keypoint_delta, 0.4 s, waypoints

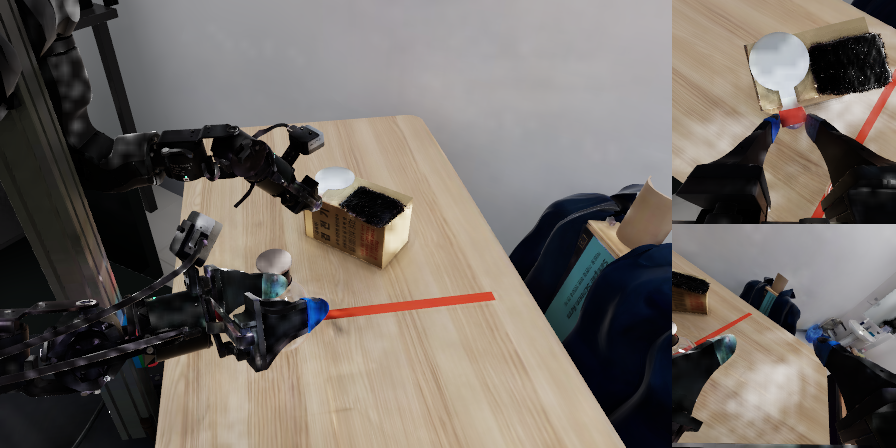R -36 387 370, 89 14 42, 44 -47 -77, 94. L -43 533 734, 49 76 43, 66 0 -75, 31. Camera 646, 0 62 78, 100 0 0

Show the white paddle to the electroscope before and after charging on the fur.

L500515501488502510508502487
